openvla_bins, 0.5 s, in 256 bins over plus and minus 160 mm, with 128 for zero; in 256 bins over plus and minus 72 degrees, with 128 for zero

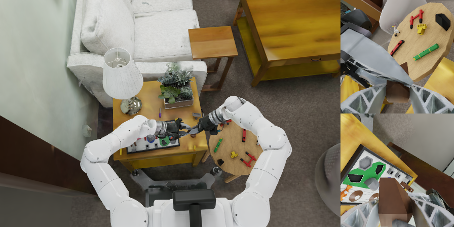R 114 97 1298, -73 47 51, -39 32 -86, 34. L 104 97 1296, 88 12 46, -35 81 47, 24. Camera 1433, -1 -40 -92

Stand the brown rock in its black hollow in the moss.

128 128 128 128 128 128 104 128 128 128 128 128 128 31
